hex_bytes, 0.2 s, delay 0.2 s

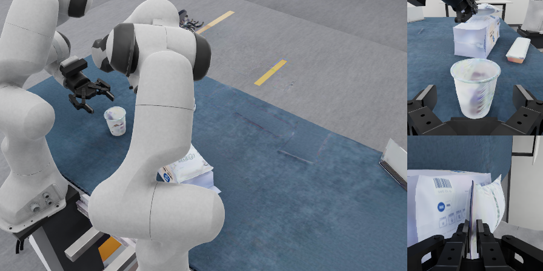R -111 818 889, 43 44 -79, 28 -89 -35, 7. L -353 876 1081, 74 26 -62, -64 0 -77, 85. Camera 963, 0 69 73, 100 0 0

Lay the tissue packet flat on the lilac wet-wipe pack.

8047F9801800800800F5C800800800800800800005
